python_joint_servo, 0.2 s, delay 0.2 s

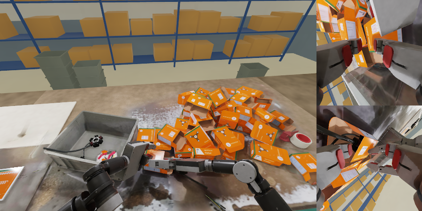R joints -90 103 -116 97 31 -60 -1, 458 1 65, 34 79 -51, -42 61 67, 106. L joints -89 -109 150 -95 31 71 61, 513 41 73, 61 -35 -71, -61 36 -70, 47. Torso joints 123. Base. Camera 75 -1 768, 78 0 -63, 0 -100 0
right.servo_j([-1.563, 1.798, -2.025, 1.689, 0.533, -1.044, -0.011])
right.gripper.move(0.106)
left.servo_j([-1.555, -1.905, 2.622, -1.660, 0.545, 1.245, 1.072])
left.gripper.move(0.047)
torso.move(0.123)
base.move(0.000, 0.000, 0.000)

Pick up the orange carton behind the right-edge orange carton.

right.servo_j([-1.434, 1.801, -2.135, 1.925, 0.312, -1.484, 0.349])
left.servo_j([-1.574, -1.919, 2.631, -1.702, 0.531, 1.331, 1.079])
left.gripper.move(0.051)
